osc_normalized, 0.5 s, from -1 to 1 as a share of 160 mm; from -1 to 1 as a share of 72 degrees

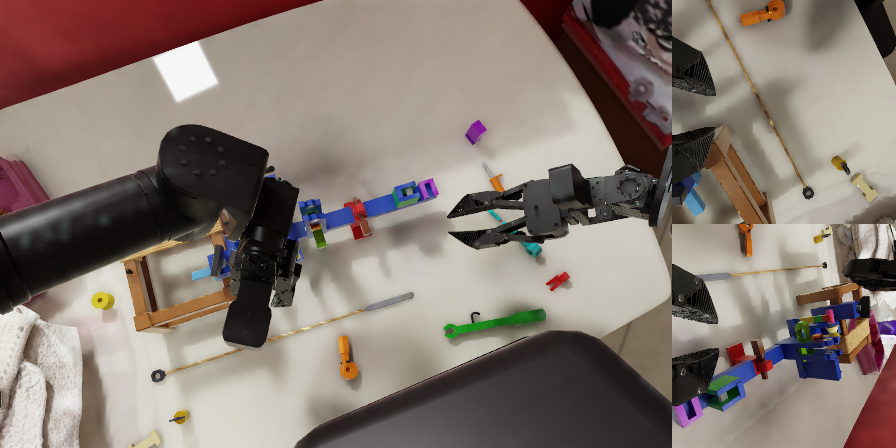R 288 -217 161, 26 78 -57, 95 -32 0, 24. L 276 112 171, -18 24 -95, 50 86 11, 31. Camera 168 29 942, 23 -8 -97, -33 -94 0

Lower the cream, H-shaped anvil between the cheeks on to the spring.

[0.000, 0.000, 0.000, 0.000, 0.000, 0.000, 0.48, -0.215, 0.375, -0.141, 0.069, 0.076, -0.154, 0.32]
